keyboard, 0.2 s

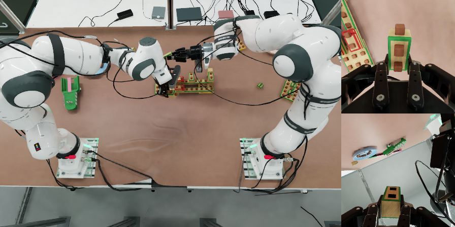R -23 806 714, -99 12 -4, -1 -41 -91, 32. L -38 909 543, 19 97 -11, -31 -5 -95, 32. Camera 1087, -2 91 42, 100 2 0

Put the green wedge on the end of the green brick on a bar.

R> x31 L> a3 f6 s11 i4 e3 j6 x32
